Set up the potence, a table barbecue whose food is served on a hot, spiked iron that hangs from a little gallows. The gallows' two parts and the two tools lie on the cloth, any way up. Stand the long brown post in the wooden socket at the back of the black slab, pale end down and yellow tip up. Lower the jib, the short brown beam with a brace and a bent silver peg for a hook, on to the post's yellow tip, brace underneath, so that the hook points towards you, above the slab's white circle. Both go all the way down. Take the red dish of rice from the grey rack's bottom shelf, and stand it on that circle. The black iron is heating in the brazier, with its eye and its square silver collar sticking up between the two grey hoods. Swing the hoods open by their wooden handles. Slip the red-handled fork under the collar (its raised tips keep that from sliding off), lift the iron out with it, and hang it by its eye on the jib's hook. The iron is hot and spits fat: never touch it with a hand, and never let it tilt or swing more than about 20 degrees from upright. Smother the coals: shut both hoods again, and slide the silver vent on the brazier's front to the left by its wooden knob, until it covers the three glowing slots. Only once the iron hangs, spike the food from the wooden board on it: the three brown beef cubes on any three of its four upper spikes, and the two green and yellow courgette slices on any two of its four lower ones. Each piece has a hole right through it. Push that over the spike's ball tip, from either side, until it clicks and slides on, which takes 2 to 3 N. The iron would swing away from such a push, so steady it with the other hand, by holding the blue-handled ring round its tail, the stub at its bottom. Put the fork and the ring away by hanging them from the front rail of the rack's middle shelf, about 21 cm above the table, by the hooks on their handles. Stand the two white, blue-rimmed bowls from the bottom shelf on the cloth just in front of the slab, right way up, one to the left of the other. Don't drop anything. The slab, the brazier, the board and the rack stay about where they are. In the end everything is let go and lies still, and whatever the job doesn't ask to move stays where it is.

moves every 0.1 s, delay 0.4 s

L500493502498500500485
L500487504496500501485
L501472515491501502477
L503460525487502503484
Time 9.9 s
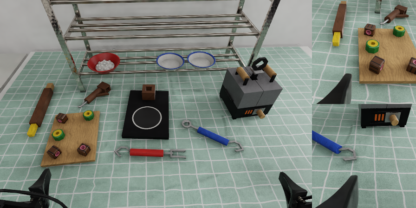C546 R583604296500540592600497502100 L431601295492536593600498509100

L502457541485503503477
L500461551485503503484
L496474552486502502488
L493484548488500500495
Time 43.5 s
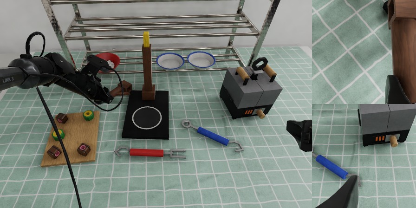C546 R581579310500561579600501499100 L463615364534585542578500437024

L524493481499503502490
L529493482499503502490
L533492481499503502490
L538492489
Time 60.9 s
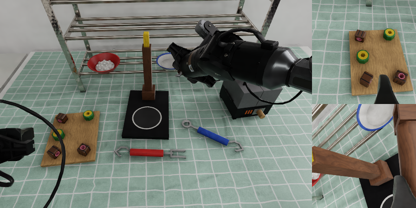C546 R517580360481566573573559465024 L434581306497561579600500503038

R478471490507493519490
R474468493508492523490
R471467497508492525490
R469470502508493526490
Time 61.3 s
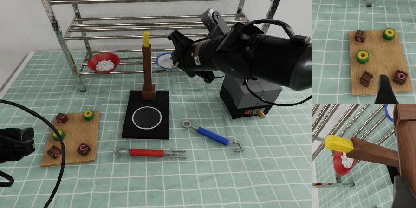C546 R513572357467558575564572472024 L434581306497561579600500503038

R469473506508493525490
R471479510507494525490
R471487514506494524490
R479493511504496517490
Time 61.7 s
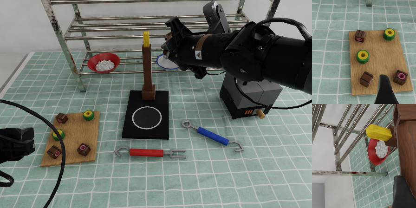C546 R505562355450542576546587482024 L434581306497561579600500503038

R482493511504497517490
R484491512505497516490
R487491510505497514490
R489492511505498514490
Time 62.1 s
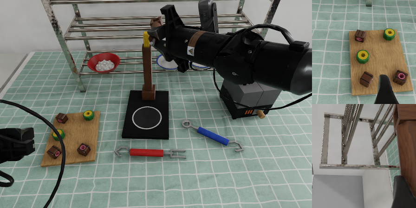C546 R496557359438524575525596490024 L434581306497561579600500503038

R490493510504498514490
R491493509504499512490
R494498507503499510490
R496501505503499507490
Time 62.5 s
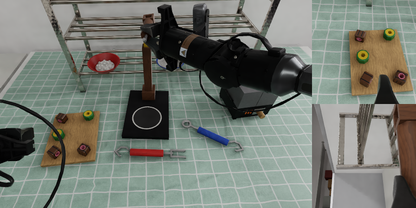C546 R493556361434513574512599493024 L434581306497561579600500503038

R497504504503499506490
R498507503502500504490
R499509502501500503490
R499507502
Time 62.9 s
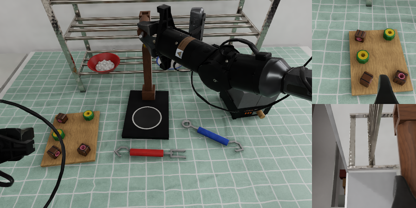C546 R490555364433505574502600496024 L434581306497561579600500503038

R498505501
R498503501
R498502501
R498502501
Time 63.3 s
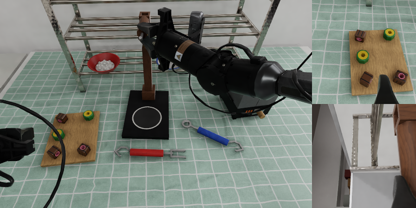C546 R490557364433503574500600496024 L434581306497561579600500503038

R498503501
R499502501
hold
hold
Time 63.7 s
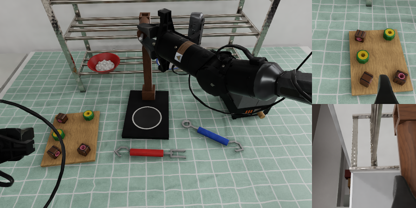C546 R490557364433502574500600496024 L434581306497561579600500503038

hold
hold
hold
hold
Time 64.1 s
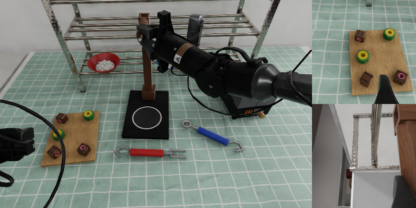C546 R490557364433501574499600497024 L434581306497561579600500503038

L504495504501501500500
L507491508501503500500
L514478518503507499500
L518467526504510500500
L527460532505513499500
L532458535505514499500
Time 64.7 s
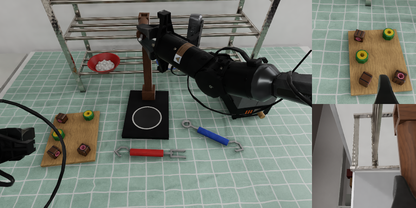C546 R490557364433501574499600497024 L435580307499562579600499502038

L535459536505515499500
L537459536506515498500
L539461535506515498500
L541462534506515498500
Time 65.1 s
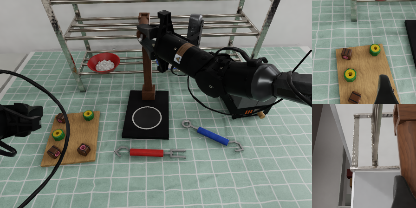C546 R490557364433501574499600497024 L442569317509559581600499490038

L539467530506514499500
L536471526505512499500
L532475522505511499500
L532477521505510498500
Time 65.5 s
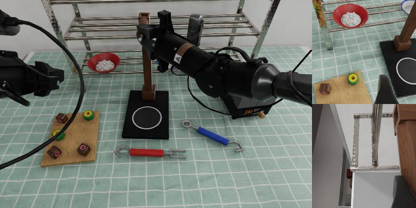C546 R490557364433501574499600497024 L454558330523554581597498474038

L534478521505511498500
L534479520504510498500
L531481516504509498500
L526484512504508499500
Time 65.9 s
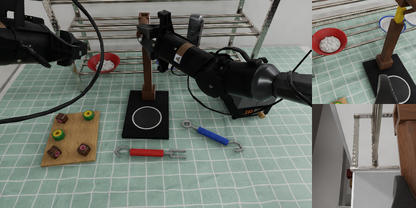C546 R490557364433501574499600497024 L464550338534550580592499462038

L522487509503507499500
L518489507503506499500
L516490505502505499500
L513492503502504499500
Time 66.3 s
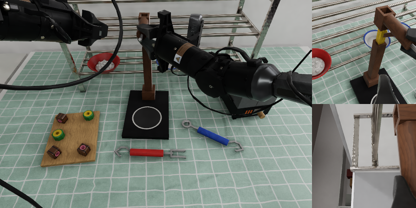C546 R490557364433501574499600497024 L474545345542547578588499453038

L512493502502503499500
L511493501501503499500
L511492501502503499500
L510492502502503499500
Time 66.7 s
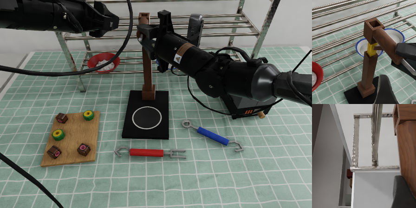C546 R490557364433501574499600497024 L478543348546544577586499449038

L509494500501503500500
L506494499
L504495498
L503497497
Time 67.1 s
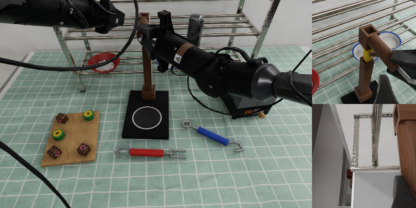C546 R490557364433501574499600497024 L481542349548544576585499447038

L503498497
L503499496
L503499497
L502499498
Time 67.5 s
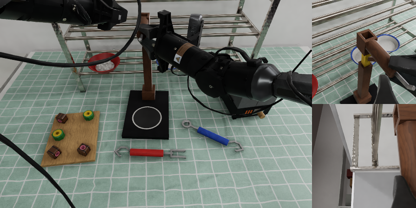C546 R490557364433501574499600497024 L481541350549543576584500446038

L501498499
hold
hold
hold
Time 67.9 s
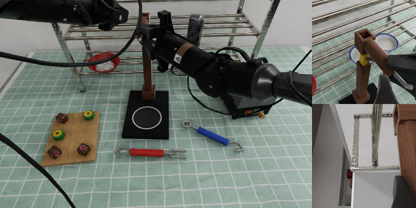C546 R490557364433501574499600497024 L482541350549543575584499445038

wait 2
R500500499
R500502499
R501503500
R501503500
R501503500
R501502500
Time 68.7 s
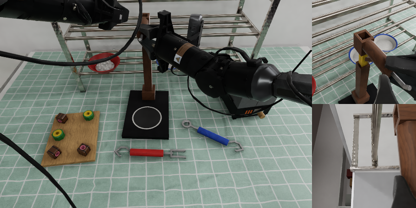C546 R490558364433502574499600497024 L482540349550543575584500445038

R501501500
hold
hold
hold
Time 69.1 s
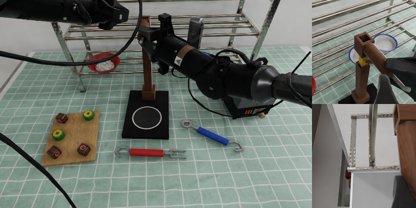C546 R490559364433502574499600496024 L482540349550543575584500445038

hold
R500500500
hold
R500502500
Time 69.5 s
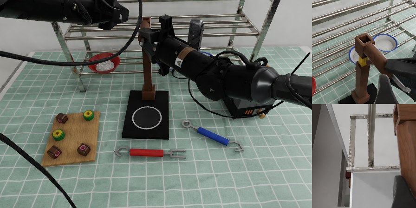C546 R491560364433502574499600496024 L482540349550543575584500445038

R500502500
R500503500
R500503500
R500504500
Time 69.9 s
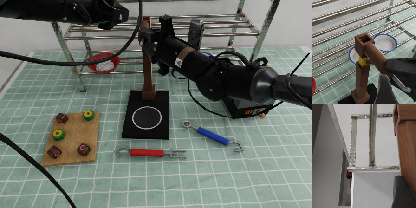C546 R491560364433501574498600497024 L482540349550543575584500445038

R500505500
R500504500
R500504500
R500502500
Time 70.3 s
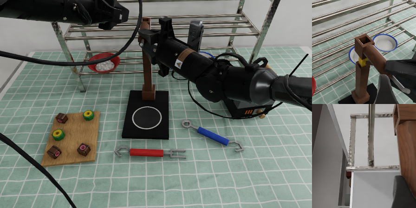C546 R491561364433501574499600497024 L482540349550543575584500445038

hold
hold
hold
R500502500 L497505503500500502490
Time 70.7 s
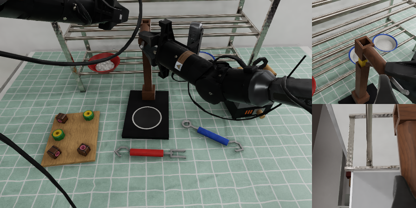C546 R491562364433501574499600497024 L482540349550543575584500445038

R500504500 L494510506501501505490
R499508500 L490521513501502512492
R499511500 L486531519500503517500
R499513499 L483539522499504520500
R498513499 L481541524499505522500
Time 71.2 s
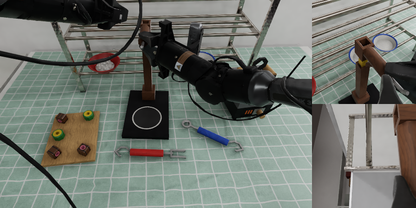C546 R491562364433501574499600497024 L482541350550543575583501445029

R498509498 L484529518500504517500
R498508498 L484528517500504517500
R497509498 L483529519501504519500
R497508498 L485524516501503516500
